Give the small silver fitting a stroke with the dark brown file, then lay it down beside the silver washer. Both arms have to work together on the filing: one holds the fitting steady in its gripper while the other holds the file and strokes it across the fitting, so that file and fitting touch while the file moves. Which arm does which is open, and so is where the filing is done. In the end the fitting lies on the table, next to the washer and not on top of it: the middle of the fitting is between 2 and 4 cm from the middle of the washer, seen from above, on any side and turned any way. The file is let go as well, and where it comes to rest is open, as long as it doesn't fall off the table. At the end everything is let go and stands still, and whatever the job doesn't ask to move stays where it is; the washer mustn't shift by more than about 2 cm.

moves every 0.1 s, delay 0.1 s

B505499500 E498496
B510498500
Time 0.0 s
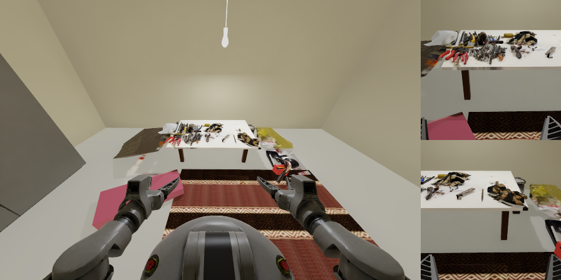C533 R574613343503541591600499497119e555586183 L450614343503542591600499497118e439583182 E500533

B515497499
B518496499
B520496499
B521495499
B521495499
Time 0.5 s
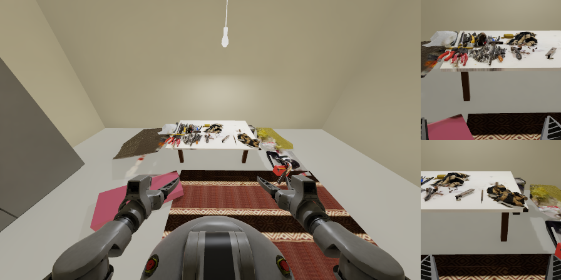C533 R574613343503541591600499497119e555586183 L450614343503542591600499497118e439583182 E500533

B522495499
B522495499
B522495499
B521495499
B521495499
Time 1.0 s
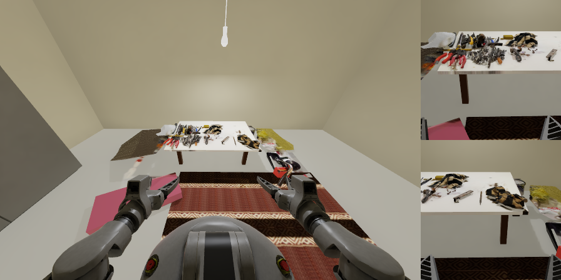C533 R574613343503541591600499497119e555586183 L450614343503542591600499497118e439583182 E500533

B521495499
B521495499
B521495499
B521495499
B522495499
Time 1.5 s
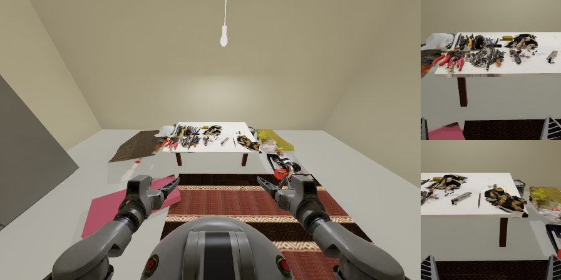C533 R574613343503541591600499497119e555586183 L450614343503542591600499497118e439583182 E500533

B522496499
B522496498
B522495498
B521495499
B521495499
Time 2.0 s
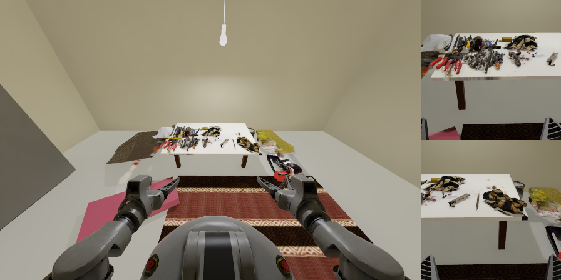C533 R574613343503541591600499497119e555586183 L450614343503542591600499497118e439583182 E500533

B521495499
B521495499
B521495499
B521495499
B521495498
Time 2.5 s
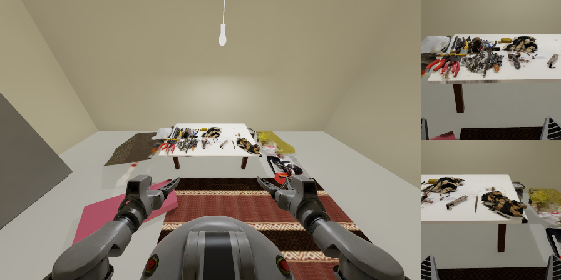C533 R574613343503541591600499497119e555586183 L450614343503542591600499497118e439583182 E500533

B522495498
B522495499
B522495499
B522495499
B521495499
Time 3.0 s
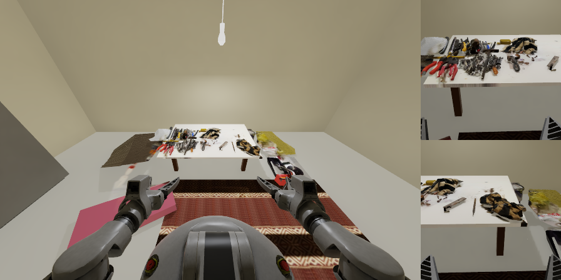C533 R574613343503541591600499497119e555586183 L450614343503542591600499497118e439583182 E500533

B521495499
B521495499
B521495498
B521495498
B521495499
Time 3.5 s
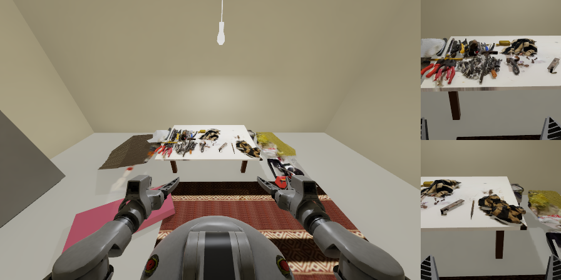C533 R574613343503541591600499497119e555586183 L450614343503542591600499497118e439583182 E500533

B521495499
B521495499
B522495499
B522496498
B522496498
